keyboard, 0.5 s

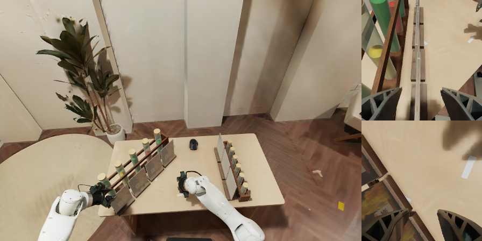R -39 1117 557, -44 79 42, 17 53 -83, 40. L -393 1009 451, 44 74 51, 77 -1 -64, 43. Camera 1243, -1 71 71, 100 2 0

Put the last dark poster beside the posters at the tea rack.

R> x1 L> d21 r60 s37
